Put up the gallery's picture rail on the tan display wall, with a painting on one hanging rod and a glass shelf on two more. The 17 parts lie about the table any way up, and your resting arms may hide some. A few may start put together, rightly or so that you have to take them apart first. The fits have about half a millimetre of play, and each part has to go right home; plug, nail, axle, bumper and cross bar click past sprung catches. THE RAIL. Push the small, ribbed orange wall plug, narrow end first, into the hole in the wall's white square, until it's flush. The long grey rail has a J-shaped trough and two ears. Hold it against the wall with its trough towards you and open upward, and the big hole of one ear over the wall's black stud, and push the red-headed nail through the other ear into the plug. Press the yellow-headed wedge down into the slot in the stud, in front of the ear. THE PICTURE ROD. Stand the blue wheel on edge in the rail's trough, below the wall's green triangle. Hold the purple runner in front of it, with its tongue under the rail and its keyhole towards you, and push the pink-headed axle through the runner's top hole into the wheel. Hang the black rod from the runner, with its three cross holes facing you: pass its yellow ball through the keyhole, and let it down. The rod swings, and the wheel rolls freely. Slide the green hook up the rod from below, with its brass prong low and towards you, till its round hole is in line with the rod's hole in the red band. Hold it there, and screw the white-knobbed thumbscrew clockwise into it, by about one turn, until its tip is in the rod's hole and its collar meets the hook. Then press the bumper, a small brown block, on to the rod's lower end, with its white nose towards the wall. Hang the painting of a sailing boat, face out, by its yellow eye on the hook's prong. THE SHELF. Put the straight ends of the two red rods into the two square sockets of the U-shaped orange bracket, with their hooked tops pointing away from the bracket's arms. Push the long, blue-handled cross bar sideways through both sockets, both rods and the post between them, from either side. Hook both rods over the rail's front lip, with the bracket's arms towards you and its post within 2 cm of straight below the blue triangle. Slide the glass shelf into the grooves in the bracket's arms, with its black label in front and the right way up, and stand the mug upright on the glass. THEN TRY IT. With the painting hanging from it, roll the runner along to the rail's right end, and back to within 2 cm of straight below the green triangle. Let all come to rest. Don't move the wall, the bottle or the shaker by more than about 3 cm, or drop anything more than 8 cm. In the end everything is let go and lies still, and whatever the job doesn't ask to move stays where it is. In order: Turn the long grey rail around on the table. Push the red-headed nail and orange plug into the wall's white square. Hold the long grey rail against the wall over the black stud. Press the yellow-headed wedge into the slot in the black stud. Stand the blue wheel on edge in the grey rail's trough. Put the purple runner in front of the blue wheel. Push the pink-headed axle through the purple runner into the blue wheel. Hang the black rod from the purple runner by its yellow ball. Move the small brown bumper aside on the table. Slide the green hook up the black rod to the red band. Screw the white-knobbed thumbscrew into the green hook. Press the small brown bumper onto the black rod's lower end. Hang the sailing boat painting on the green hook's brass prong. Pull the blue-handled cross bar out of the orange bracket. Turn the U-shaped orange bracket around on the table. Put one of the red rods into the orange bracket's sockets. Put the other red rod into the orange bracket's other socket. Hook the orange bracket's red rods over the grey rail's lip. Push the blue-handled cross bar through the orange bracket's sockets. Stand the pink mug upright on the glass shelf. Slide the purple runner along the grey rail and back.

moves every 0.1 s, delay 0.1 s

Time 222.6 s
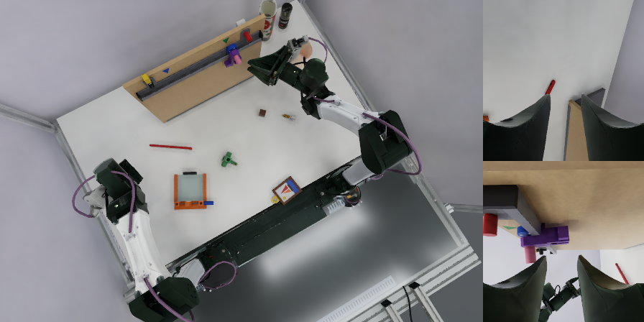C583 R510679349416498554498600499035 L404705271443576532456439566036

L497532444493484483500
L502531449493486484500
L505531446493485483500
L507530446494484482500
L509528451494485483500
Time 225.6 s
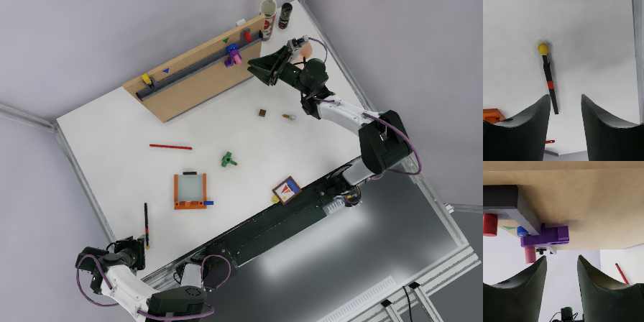C583 R510679349416498554498600499035 L408729208491600499401491494036

L520514494498497490500
L520514494498497490500
L520514494498498490500
L519513494498498490500
L514508496499499493500
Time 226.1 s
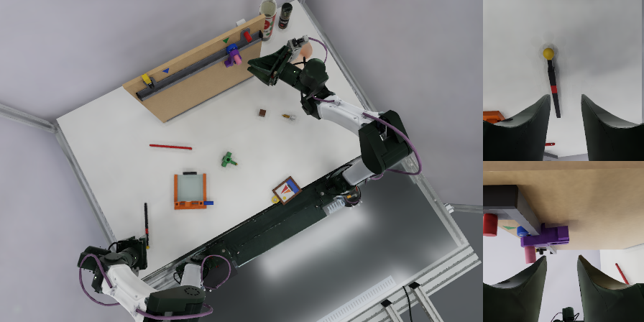C583 R510679349416498554498600499035 L410732207495600498400495493036

L509503497500499496500
L505500498
L503499499
hold
hold
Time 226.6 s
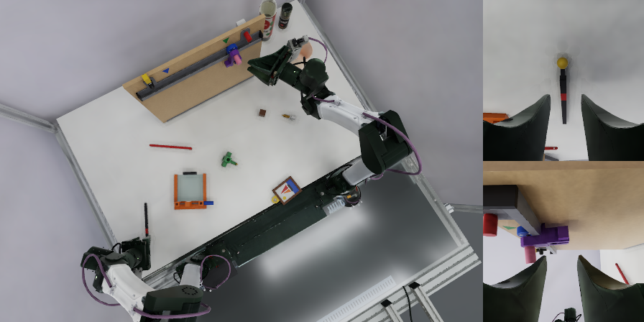C583 R510679349416498554498600499035 L413733206499600498400499491036

hold
hold
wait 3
L500501502
L501503503
L501507504
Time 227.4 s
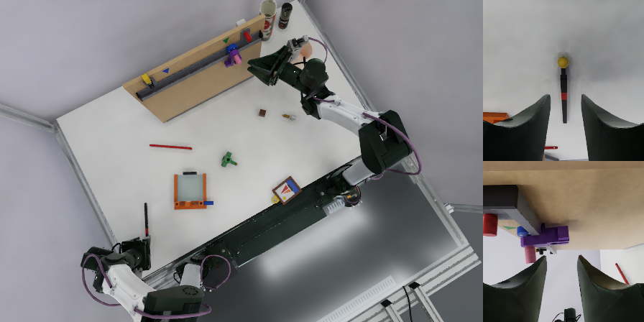C583 R510679349416498554498600499035 L413733206499600498400499491036

L500509505
L498507505
L497508505
L496509505
L497510505
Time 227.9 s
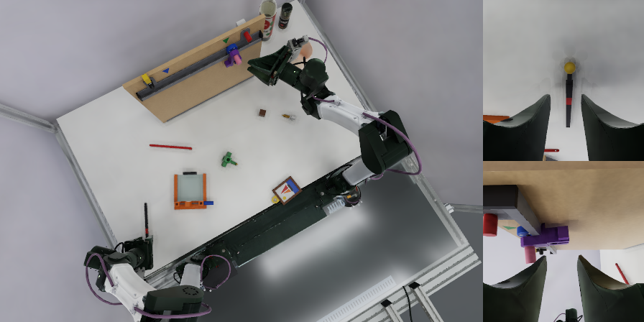C583 R510679349416498554498600499035 L414735206500600498400500491036

L497510505
L497511504
L497509504
L497507504
L497505504
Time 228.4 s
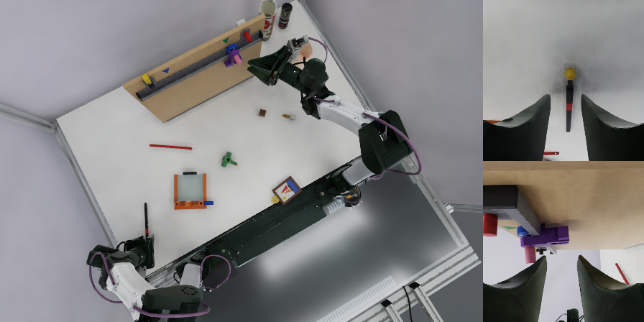C583 R510679349416498554498600499035 L414737206500600498400500491036

L497505504
L498505504
L498505503
L499504503
L499502501
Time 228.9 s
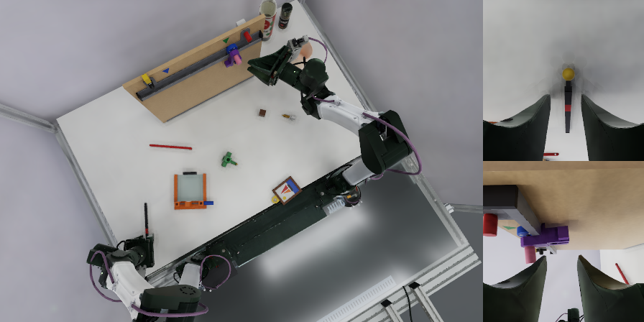C583 R510679349416498554498600499035 L414738207500600498400500491036

hold
hold
hold
hold
L500500500501500499465
